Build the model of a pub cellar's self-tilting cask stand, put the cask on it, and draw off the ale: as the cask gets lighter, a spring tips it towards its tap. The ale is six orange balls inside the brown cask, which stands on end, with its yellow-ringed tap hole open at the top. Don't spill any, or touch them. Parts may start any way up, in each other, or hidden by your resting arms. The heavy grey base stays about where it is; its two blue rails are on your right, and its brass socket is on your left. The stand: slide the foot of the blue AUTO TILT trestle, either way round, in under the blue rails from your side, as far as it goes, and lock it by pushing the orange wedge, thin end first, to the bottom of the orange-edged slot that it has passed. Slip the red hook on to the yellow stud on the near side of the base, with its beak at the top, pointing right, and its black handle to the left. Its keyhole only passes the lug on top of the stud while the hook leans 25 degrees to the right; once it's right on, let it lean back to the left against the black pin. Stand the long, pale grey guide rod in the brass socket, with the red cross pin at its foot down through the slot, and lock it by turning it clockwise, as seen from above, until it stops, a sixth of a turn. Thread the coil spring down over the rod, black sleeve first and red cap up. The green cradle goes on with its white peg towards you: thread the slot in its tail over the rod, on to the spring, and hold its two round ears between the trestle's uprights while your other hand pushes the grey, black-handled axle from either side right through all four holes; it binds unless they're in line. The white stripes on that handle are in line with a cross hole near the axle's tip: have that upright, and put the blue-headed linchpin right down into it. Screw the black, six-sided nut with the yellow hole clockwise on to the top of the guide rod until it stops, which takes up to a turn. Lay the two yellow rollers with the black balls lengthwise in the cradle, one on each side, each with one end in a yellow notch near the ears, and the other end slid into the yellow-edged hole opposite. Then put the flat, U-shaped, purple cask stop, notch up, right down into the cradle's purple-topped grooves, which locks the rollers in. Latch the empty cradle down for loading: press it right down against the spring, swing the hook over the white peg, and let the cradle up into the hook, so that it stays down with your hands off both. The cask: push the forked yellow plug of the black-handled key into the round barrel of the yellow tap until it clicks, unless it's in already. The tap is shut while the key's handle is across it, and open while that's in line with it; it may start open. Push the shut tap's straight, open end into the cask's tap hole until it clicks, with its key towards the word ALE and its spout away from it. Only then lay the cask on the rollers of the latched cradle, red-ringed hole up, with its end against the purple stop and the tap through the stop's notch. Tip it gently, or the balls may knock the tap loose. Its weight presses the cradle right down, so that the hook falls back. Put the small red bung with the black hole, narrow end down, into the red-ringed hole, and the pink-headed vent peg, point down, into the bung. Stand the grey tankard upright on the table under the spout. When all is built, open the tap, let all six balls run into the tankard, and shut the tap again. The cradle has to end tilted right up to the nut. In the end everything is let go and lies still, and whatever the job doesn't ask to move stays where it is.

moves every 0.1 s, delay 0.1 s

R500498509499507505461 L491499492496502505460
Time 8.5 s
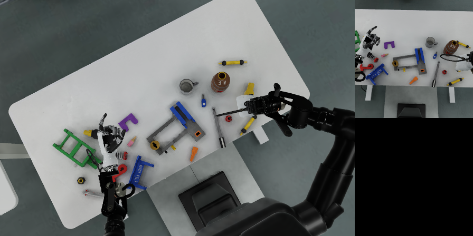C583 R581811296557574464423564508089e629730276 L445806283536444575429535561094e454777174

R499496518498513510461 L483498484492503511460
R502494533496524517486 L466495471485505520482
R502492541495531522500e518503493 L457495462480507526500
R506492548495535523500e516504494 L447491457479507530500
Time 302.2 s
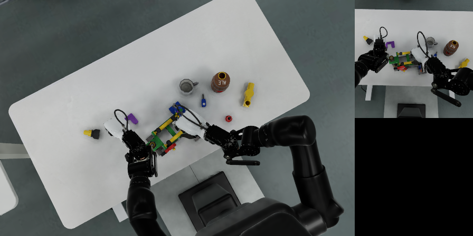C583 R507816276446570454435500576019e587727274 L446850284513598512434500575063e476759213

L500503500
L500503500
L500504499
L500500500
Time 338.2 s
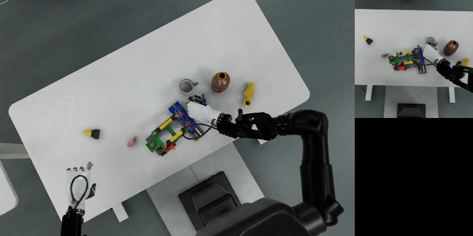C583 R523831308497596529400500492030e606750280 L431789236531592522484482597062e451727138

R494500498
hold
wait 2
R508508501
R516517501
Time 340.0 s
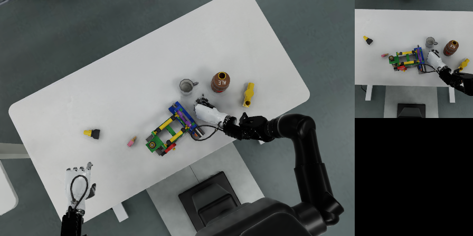C583 R532850310497594534400500492018e601759279 L431789236531592522484482597062e451727138

R501502498
R501502498
R501502498
R501502499
R501502499
R501502499
R501502499
R501487499
R501473499
R499465504
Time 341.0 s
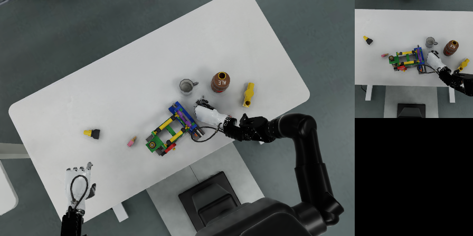C583 R532848308498595532400501492018e601757279 L431789236531592522484482597062e451727138

R499466507
R499479506
R499489506e498491500
R499495504
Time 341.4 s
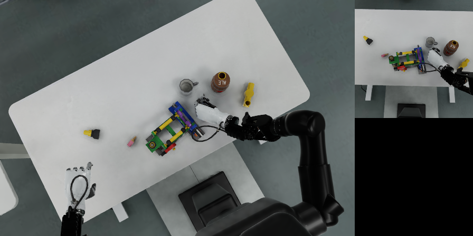C583 R533839309499595532400501492018e604749280 L431789236531592522484482597062e451727138

R496495503
R497496503
R498496503
R499497502
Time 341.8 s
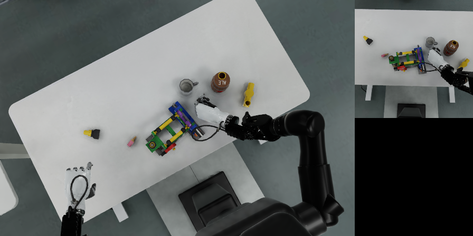C583 R532839309498595533400500492018e603749280 L431789236531592522484482597062e451727138

R500498502
hold
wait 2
R498496500495500504490
R495492500490501509490
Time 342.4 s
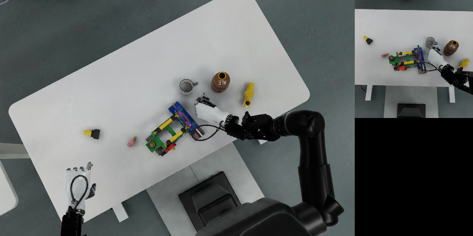C583 R532838309496595531400499492018e604748280 L431789236531592522484482597062e451727138

R492486504483503516490
R491484503476504521490
R493483505473505523490
R492483504472504524490
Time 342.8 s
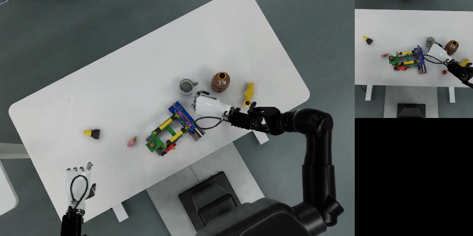C583 R526830309471596503404471499018e610750280 L431789236531592522484482597062e451727138

R492484504472504524490
R492486502472504523490
R492488500472503523490e512541489
R491490498471503523490e507547486
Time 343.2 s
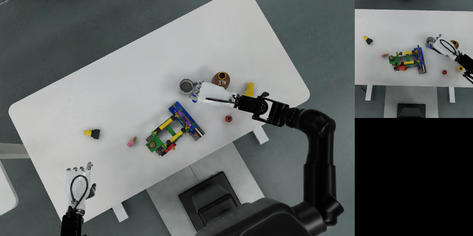C583 R520819311437571469422442523018e615759279 L431789236531592522484482597062e451727138

R496500496473503519490
R493500494477502517490
R493499495483501512490
R494501495488501508490e496523488
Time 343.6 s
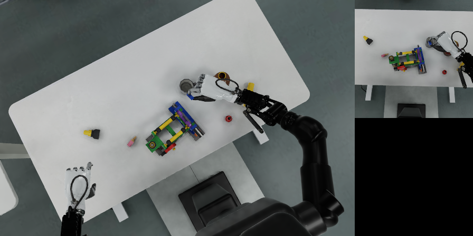C583 R517814311420536452442434548018e616773274 L431789236531592522484482597062e451727138

R497501496494501504490e499516491
R501509494
R500504497
R499502499
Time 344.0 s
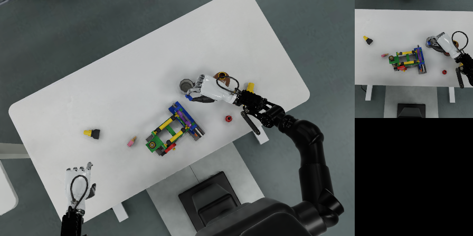C583 R516814310418528451446435554018e615778271 L431789236531592522484482597062e451727138

R499501499
hold
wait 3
R498500499501502495490
R496500498502504489490
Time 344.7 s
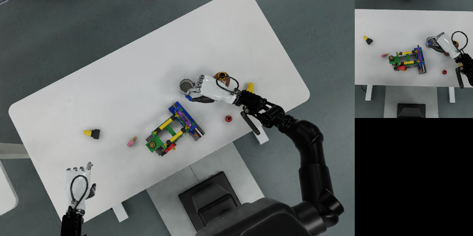C583 R515815310418529451445437554018e616777272 L431789236531592522484482597062e451727138

R494493499504506485490
R493491501506508481490e510472511
R493488501505506486490e505480507
R496492499503504491490
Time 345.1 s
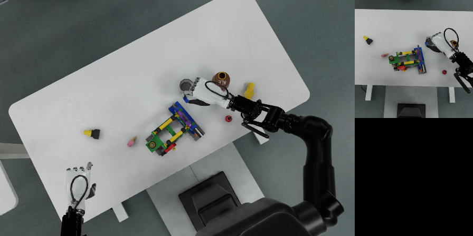C583 R512815309423550461437448557018e619768276 L431789236531592522484482597062e451727138

R498497500502502495490
R498495501
R501499502
R501499502
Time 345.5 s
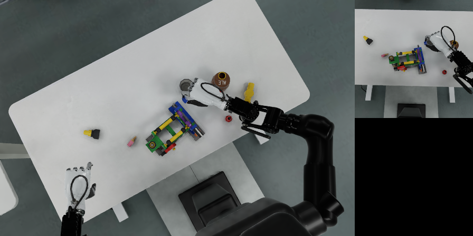C583 R512814308425556463435451558018e619765277 L431789236531592522484482597062e451727138

R501499501
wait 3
R497500500493500500490
R495501499486500500490
R492500499480499500490
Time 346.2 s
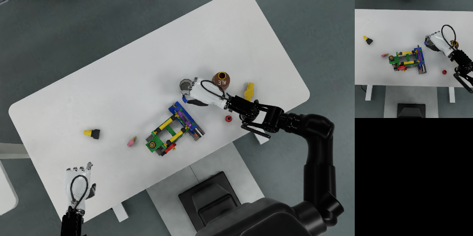C583 R511814308425553460435456562018e618765277 L431789236531592522484482597062e451727138

R490501497476499500490
R488501498476499500490
R488502497475499500490
R488502497476500501490
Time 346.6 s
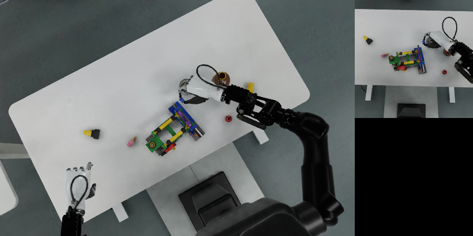C583 R508815308426536443434480573018e614766277 L431789236531592522484482597062e451727138

R488504496477499501490
R490510496486499500490
R492514497495500500490
R496509495
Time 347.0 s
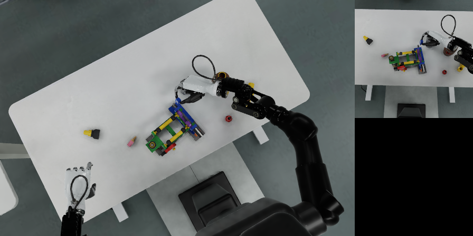C583 R505817308426521436434499575018e606768276 L431789236531592522484482597062e451727138

R499505496
R499502498
hold
hold
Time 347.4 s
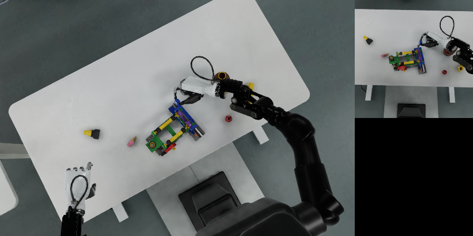C583 R504819307426520435434500575018e605769276 L431789236531592522484482597062e451727138

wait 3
R500502500
R500503500
R500503499
R500503499
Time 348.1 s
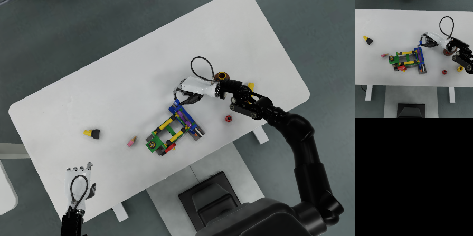C583 R504819307426520435434500575018e604770276 L431789236531592522484482597062e451727138

R500503500
R499503500
R499503499
R500503499
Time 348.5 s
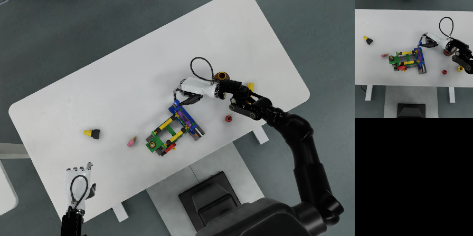C583 R504820306426519435434500575018e604770275 L431789236531592522484482597062e451727138

R500503500
R500503500
R500503500
R500503500
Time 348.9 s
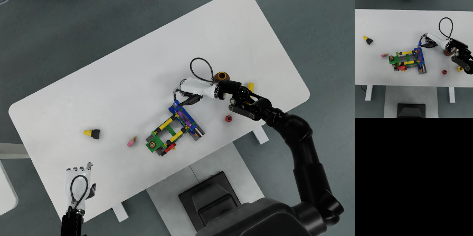C583 R504821306427519435434500575018e603771275 L431789236531592522484482597062e451727138

R500503500
R500503500
R500503500
R500503500
